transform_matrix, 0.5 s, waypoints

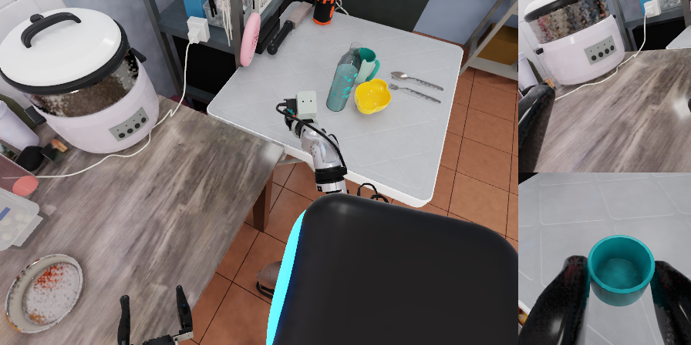R 154 -510 106, 42 -82 -40, -90 -43 -6, 33. L 291 51 184, 51 -86 4, -79 -49 -38, 77. Camera 104 26 697, 14 -46 -88, -96 -28 0
right matrix: 0.117 -0.902 0.416 0.154 -0.385 -0.427 -0.818 -0.510 0.915 -0.065 -0.397 0.106; gripper: 0.033
left matrix: -0.344 -0.787 0.512 0.291 -0.158 -0.489 -0.858 0.051 0.926 -0.376 0.044 0.184; gripper: 0.077

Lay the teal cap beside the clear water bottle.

right matrix: 0.055 -0.995 0.089 0.047 -0.514 -0.105 -0.852 -0.578 0.856 0.001 -0.516 0.043; gripper: 0.000
left matrix: -0.343 -0.787 0.512 0.291 -0.157 -0.489 -0.858 0.051 0.926 -0.375 0.044 0.184; gripper: 0.078
